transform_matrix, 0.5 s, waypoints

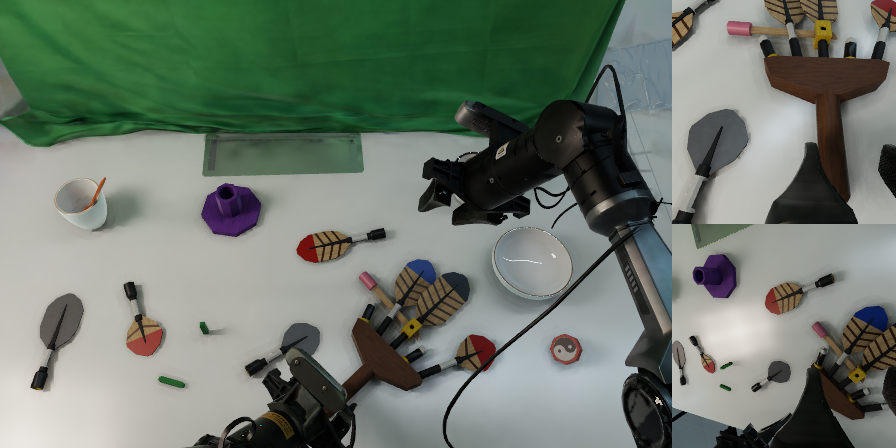R 395 -137 223, 18 41 -90, -13 -89 -43, 46. L 197 2 53, 49 -52 -70, -72 -69 1, 45. Camera 12 15 824, 51 -2 -86, -1 -100 2
right matrix: 0.976 -0.127 0.176 0.395 -0.190 -0.892 0.409 -0.137 0.105 -0.433 -0.895 0.223; gripper: 0.046
left matrix: 0.485 -0.722 0.493 0.197 -0.499 -0.692 -0.522 0.002 0.718 0.008 -0.696 0.053; gripper: 0.045

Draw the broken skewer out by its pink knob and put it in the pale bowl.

right matrix: 0.976 -0.128 0.175 0.395 -0.190 -0.893 0.409 -0.137 0.104 -0.432 -0.896 0.223; gripper: 0.047
left matrix: 0.481 -0.736 0.476 0.231 -0.514 -0.677 -0.528 -0.033 0.711 0.009 -0.703 0.020
